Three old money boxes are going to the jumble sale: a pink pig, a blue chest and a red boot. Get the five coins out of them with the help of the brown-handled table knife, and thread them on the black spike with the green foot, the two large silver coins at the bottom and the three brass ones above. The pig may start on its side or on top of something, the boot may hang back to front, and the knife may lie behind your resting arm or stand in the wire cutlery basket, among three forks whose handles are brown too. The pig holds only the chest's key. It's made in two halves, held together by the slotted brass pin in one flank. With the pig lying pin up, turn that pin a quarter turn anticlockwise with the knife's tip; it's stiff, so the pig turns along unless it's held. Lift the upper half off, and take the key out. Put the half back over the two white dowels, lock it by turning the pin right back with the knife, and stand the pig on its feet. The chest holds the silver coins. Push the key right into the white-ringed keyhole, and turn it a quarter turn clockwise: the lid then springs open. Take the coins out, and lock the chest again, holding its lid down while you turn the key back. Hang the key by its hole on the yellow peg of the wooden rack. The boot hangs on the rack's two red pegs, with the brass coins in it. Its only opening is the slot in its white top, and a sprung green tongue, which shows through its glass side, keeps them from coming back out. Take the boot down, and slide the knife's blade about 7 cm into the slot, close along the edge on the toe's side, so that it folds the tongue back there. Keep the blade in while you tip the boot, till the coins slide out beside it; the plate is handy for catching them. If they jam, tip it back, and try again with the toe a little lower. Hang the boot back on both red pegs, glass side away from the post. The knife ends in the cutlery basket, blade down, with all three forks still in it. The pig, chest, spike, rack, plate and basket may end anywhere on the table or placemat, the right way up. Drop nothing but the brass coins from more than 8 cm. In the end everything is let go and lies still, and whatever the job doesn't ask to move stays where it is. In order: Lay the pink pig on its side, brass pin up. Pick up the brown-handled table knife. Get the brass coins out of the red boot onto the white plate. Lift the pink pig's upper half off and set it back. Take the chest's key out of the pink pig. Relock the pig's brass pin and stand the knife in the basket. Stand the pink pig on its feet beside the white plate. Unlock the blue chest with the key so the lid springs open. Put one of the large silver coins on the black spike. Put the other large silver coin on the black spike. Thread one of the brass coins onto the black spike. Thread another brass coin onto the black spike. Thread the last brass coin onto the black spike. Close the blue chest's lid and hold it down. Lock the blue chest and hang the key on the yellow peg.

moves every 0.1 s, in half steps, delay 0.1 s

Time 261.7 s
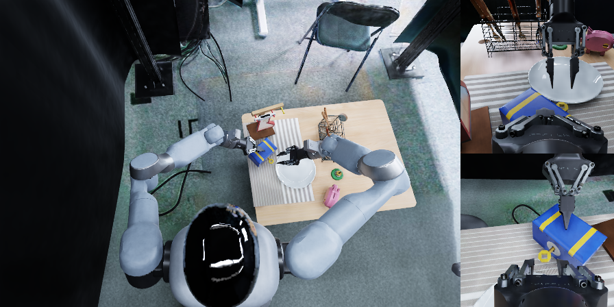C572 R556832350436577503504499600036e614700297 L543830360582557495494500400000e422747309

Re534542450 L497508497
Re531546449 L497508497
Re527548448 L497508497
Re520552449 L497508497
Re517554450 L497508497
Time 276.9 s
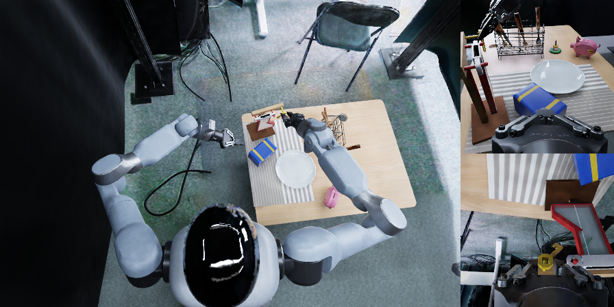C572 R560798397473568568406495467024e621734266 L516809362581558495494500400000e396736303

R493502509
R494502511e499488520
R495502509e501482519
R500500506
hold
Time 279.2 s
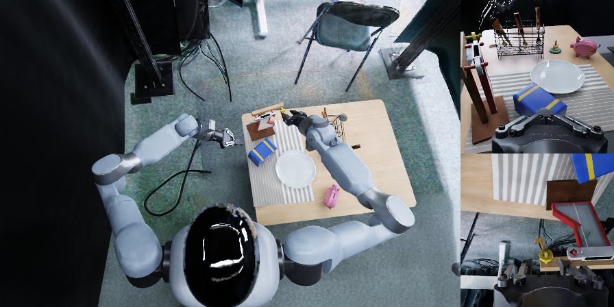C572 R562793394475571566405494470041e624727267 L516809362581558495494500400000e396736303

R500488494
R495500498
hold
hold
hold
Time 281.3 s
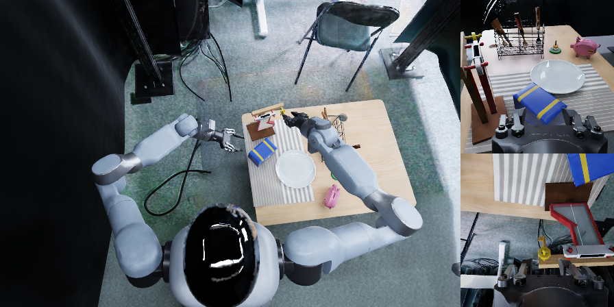C572 R562790392475571566405495469041e626723265 L516809362581558495494500400058e396736303

hold
hold
hold
hold
hold
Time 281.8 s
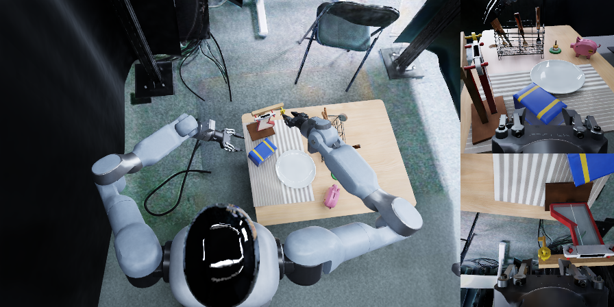C572 R562790392475571566405495469041e626723265 L516809362581558495494500400058e396736303

hold
hold
hold
hold
hold
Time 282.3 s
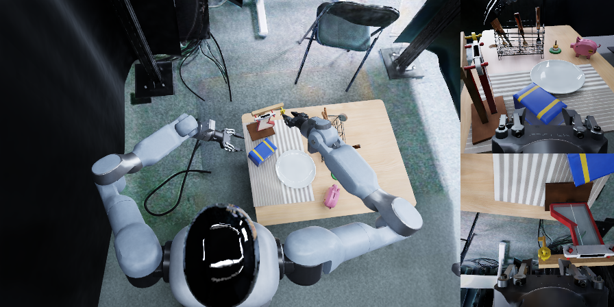C572 R562790392475571566405495469041e626723265 L516809362581558495494500400058e396736303

done
